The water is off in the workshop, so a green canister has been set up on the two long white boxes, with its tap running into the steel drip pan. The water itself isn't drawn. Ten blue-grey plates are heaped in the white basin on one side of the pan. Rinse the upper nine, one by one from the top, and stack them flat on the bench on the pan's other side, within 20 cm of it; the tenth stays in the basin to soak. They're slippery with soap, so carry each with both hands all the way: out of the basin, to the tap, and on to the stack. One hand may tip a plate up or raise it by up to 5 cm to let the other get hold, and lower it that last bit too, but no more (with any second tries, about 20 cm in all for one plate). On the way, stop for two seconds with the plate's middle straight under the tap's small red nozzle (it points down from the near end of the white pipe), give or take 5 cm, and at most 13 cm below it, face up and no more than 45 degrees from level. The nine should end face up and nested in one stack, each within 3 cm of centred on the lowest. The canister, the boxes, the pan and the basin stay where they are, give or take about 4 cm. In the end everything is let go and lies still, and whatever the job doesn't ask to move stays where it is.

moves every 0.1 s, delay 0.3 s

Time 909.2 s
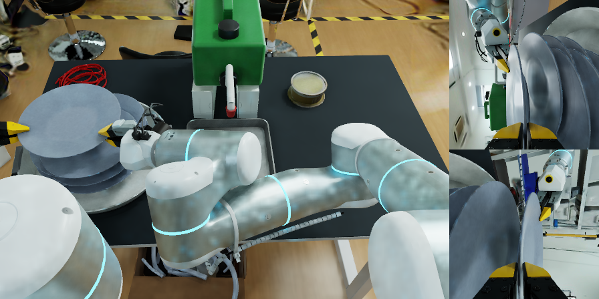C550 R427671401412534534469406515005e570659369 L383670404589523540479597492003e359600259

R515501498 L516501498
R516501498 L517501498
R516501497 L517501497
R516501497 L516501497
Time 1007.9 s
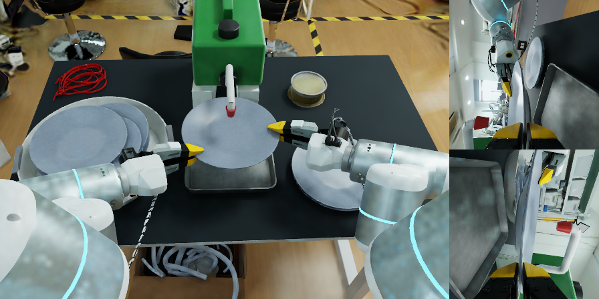C550 R528679415411521541478403502003e652628290 L487678394587523545483597483004e362633273

R506501499 L506502499
R512502499 L512503498500499500496
R515503498 L515504497
R515503498 L515504497
R515503498 L515505498
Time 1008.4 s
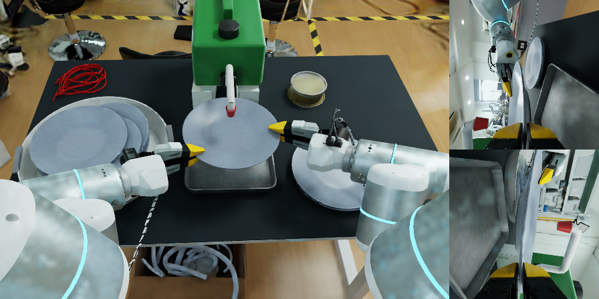C550 R530680415411521541478403502003e652627289 L488678394586523545484597483004e362634274

R515503499 L515505498
R515503499 L515505498
R515502498 L515505498
R515502498500499499498 L515506498
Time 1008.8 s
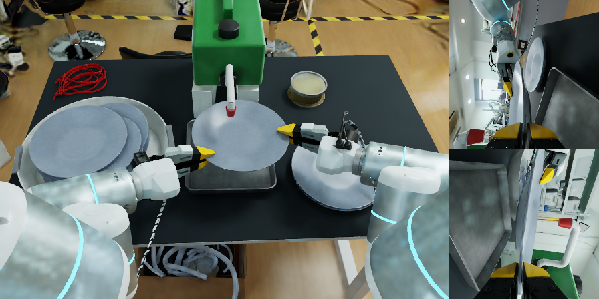C550 R535681414411521541478403502003e653624285 L494679393586522546484597482004e364640278

R515502499 L515506498
R515502499 L515506498500499501496
R515503499 L515506498
R515503498 L515506497
